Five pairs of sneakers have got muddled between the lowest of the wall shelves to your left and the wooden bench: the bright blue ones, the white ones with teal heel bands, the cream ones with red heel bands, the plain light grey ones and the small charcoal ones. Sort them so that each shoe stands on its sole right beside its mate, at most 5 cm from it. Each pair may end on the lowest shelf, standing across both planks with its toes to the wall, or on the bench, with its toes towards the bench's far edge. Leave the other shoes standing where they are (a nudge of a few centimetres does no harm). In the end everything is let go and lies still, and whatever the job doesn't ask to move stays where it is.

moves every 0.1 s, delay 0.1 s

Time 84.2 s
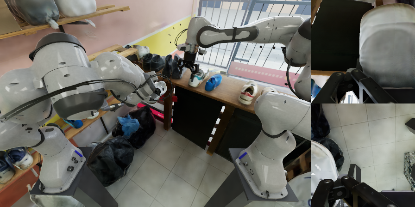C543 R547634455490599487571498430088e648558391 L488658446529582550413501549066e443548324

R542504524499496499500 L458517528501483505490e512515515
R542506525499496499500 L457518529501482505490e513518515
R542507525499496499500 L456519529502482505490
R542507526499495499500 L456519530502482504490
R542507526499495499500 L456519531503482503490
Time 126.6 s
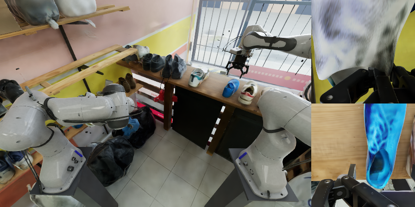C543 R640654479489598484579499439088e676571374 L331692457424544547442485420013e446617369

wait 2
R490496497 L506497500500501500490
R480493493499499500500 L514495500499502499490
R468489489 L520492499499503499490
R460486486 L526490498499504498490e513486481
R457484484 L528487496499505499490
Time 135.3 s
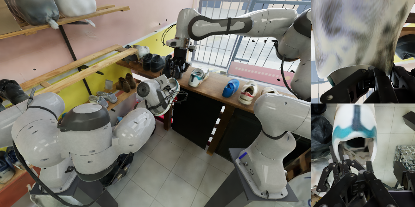C543 R526622438489597480582497443040e638553392 L506642449530549582408491539012e451586300

L499502498
L499502498
L499502499
L499502500
hold
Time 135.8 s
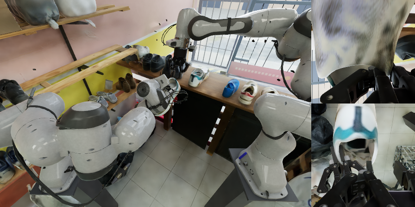C543 R526622438489597480582497443040e638553392 L507643449531549582408492539012e451585300

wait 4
R500509500499501501500
R499519501498501502500
R499529501497502504500
R497536502496503506500
R494539499496503506500
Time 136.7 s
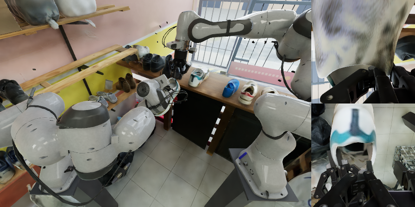C543 R527628438489597479581496442040e639555393 L506643449530549582408492539012e451585300

R491540497497503506500
R489538494498502505500
R488535493499501504500
R489527494499501503500
R489523495
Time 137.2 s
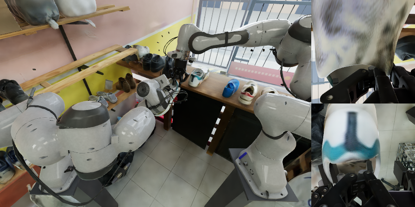C543 R527641436486596477580497440040e641560395 L506643449530549582408492539012e451585300

R489520497
R489518498
R490517499
R490515499
R491515500
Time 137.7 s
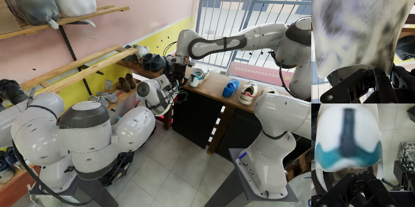C543 R526646434486596477580497440040e641562396 L506643449530549582408492539012e451585300

R491514500
R491515500
R491512500
R491510501
R492507502
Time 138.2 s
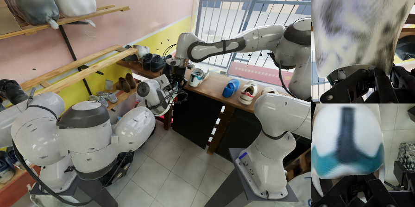C543 R525649434486596477580497440040e641563397 L506643449530549582408491539012e451585300

R492506502
R493505502
R493505502500500502460
R494505502500500502460
R495504502500500501463
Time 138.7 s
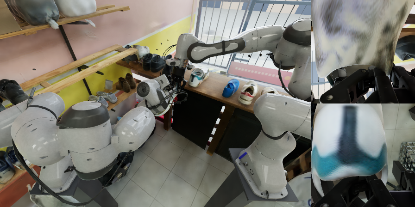C543 R524650434484596477580499440027e641564397 L506643449530549582408491539012e451585300

R497502502500500501473
R499500501500500500484
R500500501500500500491
R500500501500500500492
R500500500500500500493
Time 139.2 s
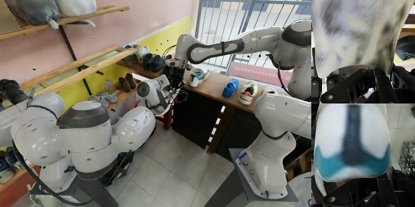C543 R523650434483596477580499440007e640565398 L506643449530549581408491539012e451585300

R500500500500500500493
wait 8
L500499499500500500530
L500499499500500500530
L500499499500500500530
L499503499499500501521
R500495501 L499507498498500501511
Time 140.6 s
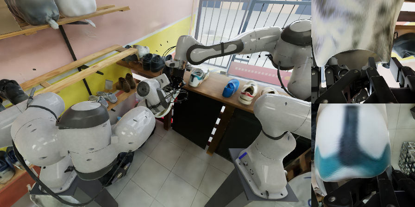C543 R523652434484596476580498440007e640565398 L507641449530548582408491539040e451585300

R500493502 L499508498
R500493502 L498508498
R500493502 L498508498
R501494502 L498506499
R502497501 L498503500
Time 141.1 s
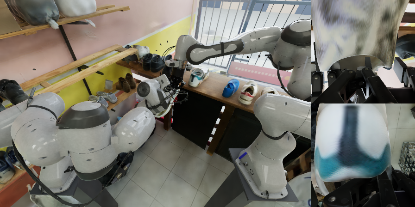C543 R523651434483596477580499440007e640565398 L507642448530549582408491539042e451585300

R502499500
R502500499
R501500498
R501500498 L498496493
R501500498 L497493487
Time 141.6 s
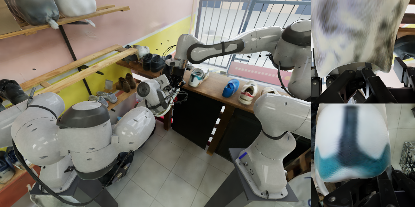C543 R523650435483596477580500440007e640565398 L506643449530549582408491539042e450584300

R501500498 L494490480
R501500498 L492486475
R501500498 L490483470
L488480467
L487477465
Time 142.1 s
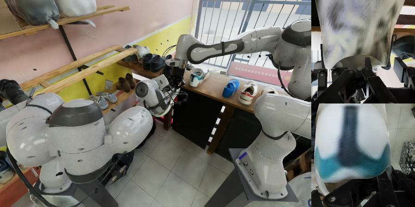C543 R523650434483596477580500440007e641565397 L504640442530550581408491539042e447578296

L485475464
R509499503498504500493 L485475465
R517497506496509500493 L485476468
R528495510493515500493 L488482478
R535494512492519501493 L491487487
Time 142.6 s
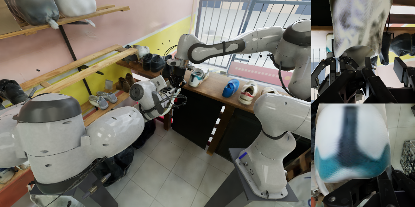C543 R526650436482595476576498435007e644565396 L501633430530550581409491540042e441569289

R537489511492522502493 L494490496
R535485508493523502493 L496491500
R530481504494524503493 L497491501
R525478502495524503493 L498491501
R521477501497525504493 L499492501
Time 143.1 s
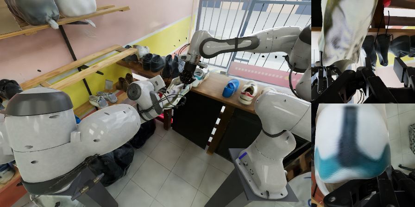C543 R541644440473593474555493417007e656564389 L499632429530551581408491539042e439565288

R520477501498525504493 L500494500
R520476500498525503493 L500497499
R522476500498525503493
R522475501499525503493
R522475501500525503493
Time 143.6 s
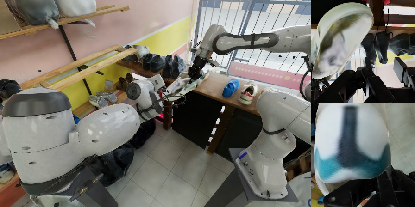C543 R550635441462590481527492404007e667561378 L499631429530550581408492539042e438565288

R522475501500525503493
R522474501500525502493
R522474501500526502493
R521473502500526503493
R521473502501526503493
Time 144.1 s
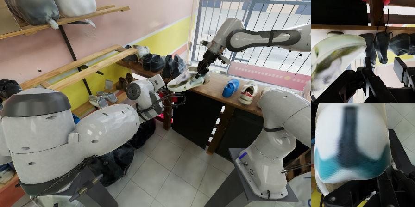C543 R559624442455589494496491400007e675556363 L499631428530550581408491539042e438565288

R522473503501526503493
R522474504501527503493
R522474505501527503493
R522476507502527503493
R522476508502527503493
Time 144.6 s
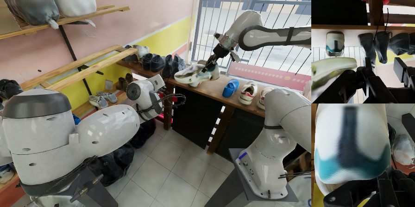C543 R569614442452587510465491407007e679551348 L499631429530550582408491539042e438565288

R521478510503528503493
R522479512503528502493
R522481515503528502493
R522483518504527501493 L502500500
R522485521505527501493 L502500500
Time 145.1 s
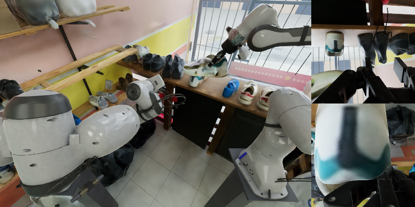C543 R577607444456586526436490424007e678545334 L499631429530550582408491539042e438566288

R523487523506528500493 L502500500
R523489525506528500493e471467479 L502500500
R523491527506528499493
R523494530506528498493
R522497533506527498493
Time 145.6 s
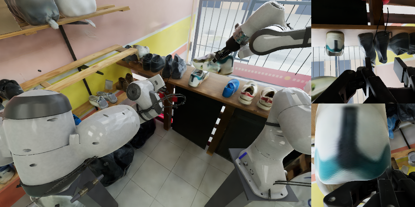C543 R585603450466584542414491450007e670536326 L499631429530550582408491539042e438566288

R521501536506527497493
R520503538506526497493
R520506542506526496493
R519508546506526496493
R519509550506525495493
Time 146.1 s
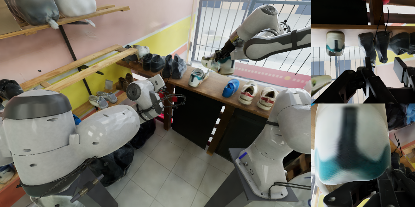C543 R591607459482583552402492480007e654524327 L499631429530550582408491539042e438566288

R518511552507524495493
R517511553507524494493
R517512553507523494493
R516512553507522494493
R516512553507521494493
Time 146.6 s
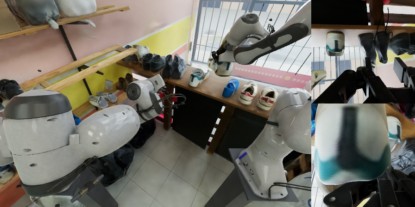C543 R596616471501583556401495510007e631516338 L499631429530550581408491539042e438566288

R515512552507521495493
R515512552507520495493
R514512550507519496493
R513512549508518496493
R511511546508516496493
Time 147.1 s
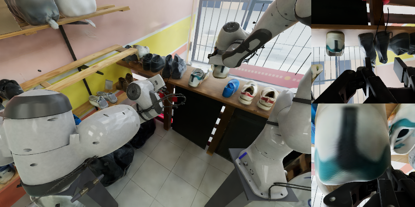C543 R600625482518581555406497535007e607517350 L499631429530550581408491539042e438566288

R510511544508514496493e448523534
R507511540507512497493e457524531
R506510538507511498493
R505509535507510498493
R504508534508509498493
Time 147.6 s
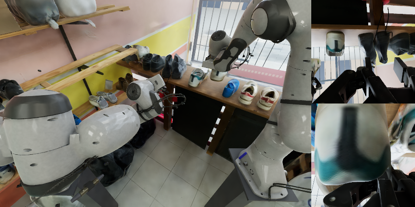C543 R602635490530579554414498550007e590525360 L499631429530550581408491539042e438566288

R502507532508508498493
R502507532507507499493
R501506531507506499493
R501504530507505499493
R501498527506503499493
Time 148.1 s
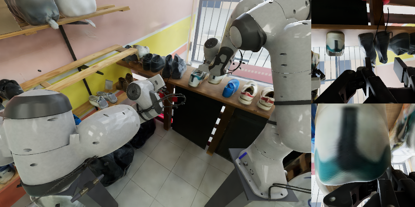C543 R603644494537576553420497559007e580532367 L499631429530550581408491539042e438566288

R500496524505502499493
R499494521505501499493
R499493520505500499493
R499490519505500500493
R499490518504499500493
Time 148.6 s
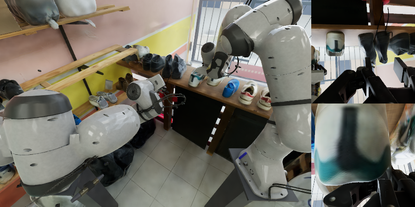C543 R603649496539575553422497562007e576537370 L499631429530550581408491539042e438566288

R499490518504499500493
R499491517504499500493
R499490517504499500493
R498488517504498500493
R498485517504498500493
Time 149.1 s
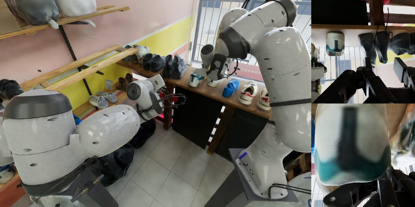C543 R604652496539575553422497562007e575539371 L499631429530550581408491539042e438566288

R498483517504498500493
R498482516504499500493
R498482516504499500493
R499484514503499500493
R501489509
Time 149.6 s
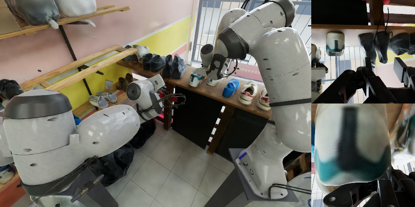C543 R603649500538574555421495561007e575539372 L499631429530550581408491539042e438566288

R502494504
R502498500
hold
R500500498
R499500498
R499500498
R499500498
R499500498
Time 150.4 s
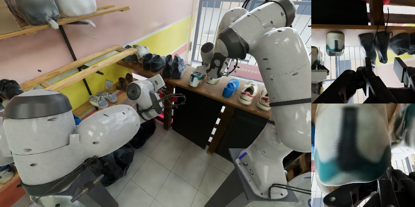C543 R603648501539573556421495561007e575539372 L499631429530550581408491539042e438566288

R499500498
R499500498
R500500498
R500511497500500499493
R500521497501500499493
R500532497501501498493
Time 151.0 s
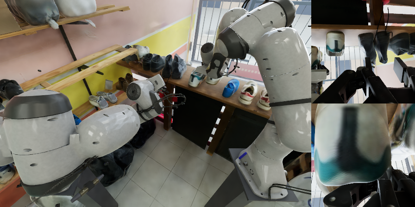C543 R603649500538574556420495560007e574540372 L499631429530550581408491539042e438566288

R501538499502502498493
R501537501503502498493
R501533503503502499493
R502528505503502499493
R502524507503502499493
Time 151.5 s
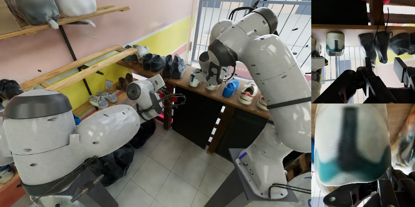C543 R603662498539573556420497560007e568547375 L499631429530550581408491539042e438566288

R502515508503502500493
R502508508503502500493
R502504508502503500526
R502503507502503500526
R502502506502503501525
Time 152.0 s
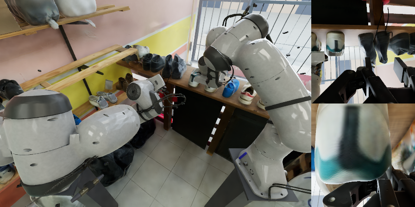C543 R602664499539572557420497559018e566552376 L499631429530550581408491539042e438566288

R503505504501503501515
R503507501501503500505
R502508500
R502506500
R500503500
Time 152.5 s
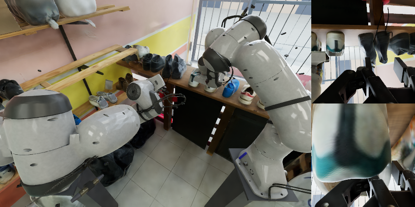C543 R603665500541571557421496561032e565553377 L499631429530550581408491539042e438566288

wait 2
R499499499
R500499498
R498495495
R495491491
R491483485
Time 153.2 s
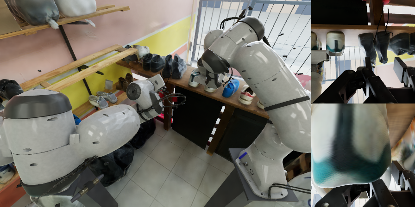C543 R603666500541571557421496561032e564553376 L499631429530550581408491539042e438566288

R487476479
R485471472
R485470468
R486470465497499502500
R487470465497498502500
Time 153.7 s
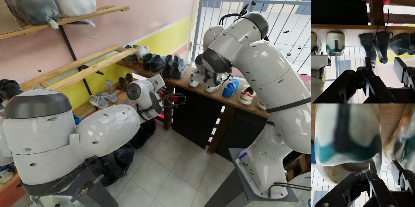C543 R597657496542569558421496562032e563548369 L499631429530550581408491539042e438566288

R493470464494495502500
R497470464492492502500
R501472466491489502500
R503474468490488502500
R504475468489486502500
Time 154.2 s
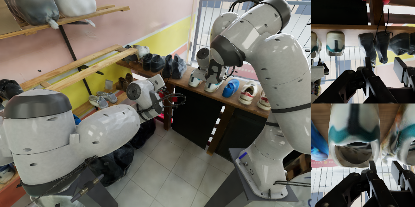C543 R596647489538572558418498557032e569537361 L499631429530550581408491539042e438566288

R503476468489485502500
R504474466488483501500
R504473465487481501500
R504473463486479501500
R503472462486477501500
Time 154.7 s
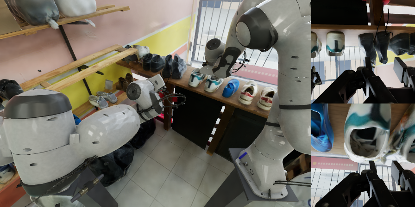C543 R600637482531578555409506542032e586524355 L499631429530550581408491539042e438566288

R502474463486474501500
R501476463486472502500
R500482465488471502500
R500485468489470501500
R499490471491470501505
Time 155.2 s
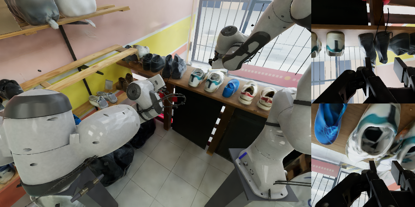C543 R603628474518585550402513514032e612516347 L499631429530550581408491539042e438566288

R499493474492470500505
R499497478493469500508
R498500480494469500500
R498504483495469501507
R497506485495469502500
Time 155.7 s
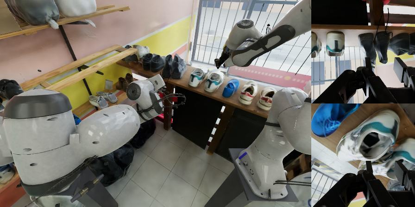C543 R607625470505588547403516480042e633517342 L499631429530550581408491539042e438566288

R498508488495469502508
R498509490495469502500
R498510493496469503507
R499510496496469503500
R500510499496469503508
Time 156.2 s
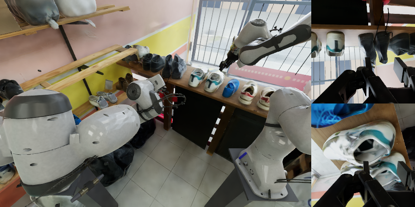C543 R611628467492591541416516448055e650523341 L499631429530550581408491539042e438566288

R501510501496469503500
R501510503496469503507
R501510504497469503500
R501511505497470504508
R502512506497470504500
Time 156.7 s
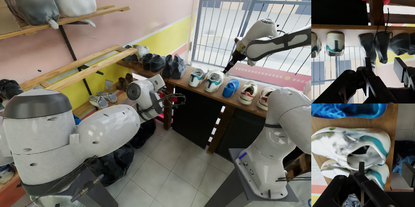C543 R616631467482594531439514422063e666534342 L499631429530550581408491539042e438566288

R502512507497471503507
R502513508497471503500
R502513509497471502507
R503513510497472502500
R504513511497473502507
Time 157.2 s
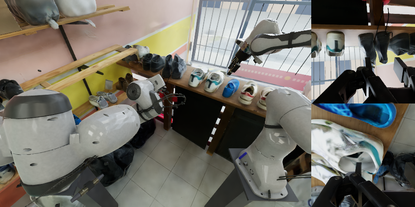C543 R622635468475595518468509406074e675544347 L499631429530550581408491539042e438566288

R504513512498473502500
R505513512498474501506
R505514512498474501500
R505514512498475501506
R505513512499475500500
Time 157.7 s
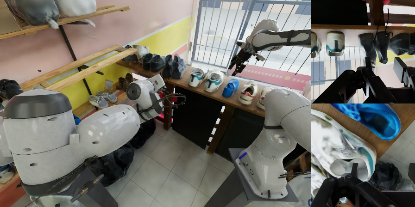C543 R627639470474596506497506400082e678552353 L499631429530550581408491539042e438566288

R505513513499476500506
R506514513499476500500
R507514513499477499500
R508515513500477499500
R509515514500477498500
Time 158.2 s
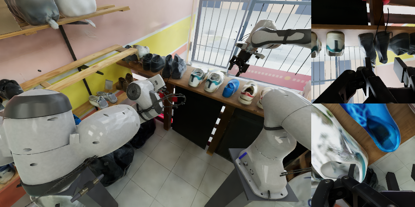C543 R632642472475597496525502403088e678556360 L499631429530550581408491539042e438566288

R510516514501477498500
R511516515501477497500
R511517515501477497500
R511517515501477497500
R511517515501477497500
